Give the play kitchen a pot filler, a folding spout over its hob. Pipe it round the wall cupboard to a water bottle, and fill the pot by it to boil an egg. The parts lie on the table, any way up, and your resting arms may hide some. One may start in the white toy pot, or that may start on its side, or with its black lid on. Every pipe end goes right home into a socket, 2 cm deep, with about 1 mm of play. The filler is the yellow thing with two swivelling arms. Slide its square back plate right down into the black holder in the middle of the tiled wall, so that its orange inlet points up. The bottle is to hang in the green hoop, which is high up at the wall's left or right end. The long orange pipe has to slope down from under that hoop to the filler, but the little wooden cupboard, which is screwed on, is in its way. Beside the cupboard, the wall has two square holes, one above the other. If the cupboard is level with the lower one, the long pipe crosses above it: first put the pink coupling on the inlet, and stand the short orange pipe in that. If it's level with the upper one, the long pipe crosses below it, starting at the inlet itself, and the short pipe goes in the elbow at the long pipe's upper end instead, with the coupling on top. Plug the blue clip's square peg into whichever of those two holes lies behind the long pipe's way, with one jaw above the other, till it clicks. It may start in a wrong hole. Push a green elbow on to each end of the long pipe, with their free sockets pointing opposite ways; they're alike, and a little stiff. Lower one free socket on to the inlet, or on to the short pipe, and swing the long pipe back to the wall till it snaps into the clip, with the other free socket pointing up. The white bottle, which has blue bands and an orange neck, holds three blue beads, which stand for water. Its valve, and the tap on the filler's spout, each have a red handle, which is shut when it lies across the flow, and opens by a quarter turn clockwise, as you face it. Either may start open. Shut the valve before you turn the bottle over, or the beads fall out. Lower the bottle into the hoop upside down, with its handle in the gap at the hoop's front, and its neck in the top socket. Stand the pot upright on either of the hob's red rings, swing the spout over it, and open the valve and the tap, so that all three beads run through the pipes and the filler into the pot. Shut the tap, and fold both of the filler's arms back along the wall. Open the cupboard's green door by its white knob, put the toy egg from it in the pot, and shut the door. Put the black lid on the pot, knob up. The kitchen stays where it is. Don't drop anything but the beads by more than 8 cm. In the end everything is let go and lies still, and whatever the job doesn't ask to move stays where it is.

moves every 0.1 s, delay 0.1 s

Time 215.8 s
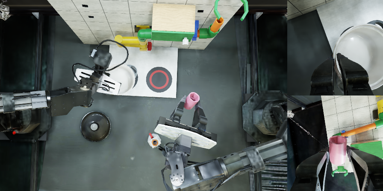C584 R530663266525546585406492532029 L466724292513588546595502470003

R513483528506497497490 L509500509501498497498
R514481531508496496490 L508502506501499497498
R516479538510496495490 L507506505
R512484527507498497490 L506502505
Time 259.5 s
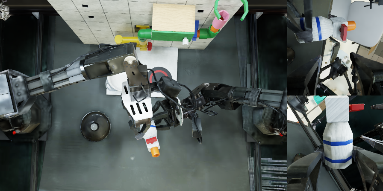C584 R502682245413493451482412543046 L495669239510569429526429435057

R532479508517501502490 L503477504498495480500
R527482509515502502490 L503478503498495481500
R526480510516502502490 L503479505499494481500
R527478510517502502490 L504479506500493479500
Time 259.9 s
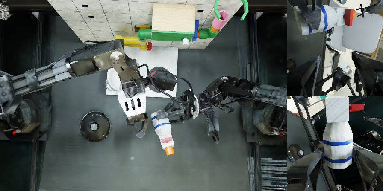C584 R512675248413500451485405526046 L497667241525565429518425437058

R522481509513501502490 L503480504500495482500
R521480510514502501490 L504480506501494481500
R522477511517502501490 L505480507502493479500
R518480510513502501490 L503480506502494482500
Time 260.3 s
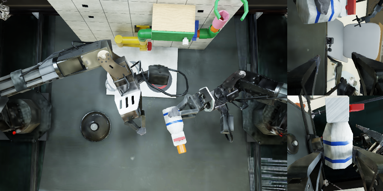C584 R520668251412508453488401507046 L500665243542561433508423436058

R516476512515501502490 L503480507503494482500
R516470514517501502490 L504481507505493481500
R512475513513502502490 L504481507504494483500
R512473514514502502490 L504481508505493483500
